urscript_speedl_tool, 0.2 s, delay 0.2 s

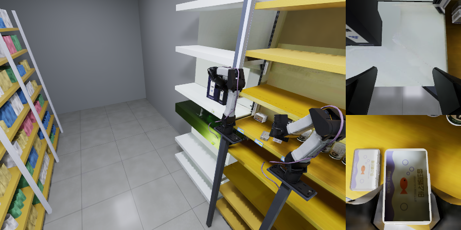R 706 652 872, 57 47 67, 77 -1 -64, 52. L 450 499 1314, 75 55 36, 45 -4 -89, 87. Camera 719, 0 49 87, 100 0 0

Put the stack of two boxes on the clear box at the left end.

speedl(in_tool([0.024, -0.095, 0.032, 0.01, -0.01, -0.01]), a=5) # right
rq_move(144) # right
speedl(in_tool([0.000, 0.000, 0.000, 0.00, 0.00, 0.00]), a=5) # left
rq_move(0) # left
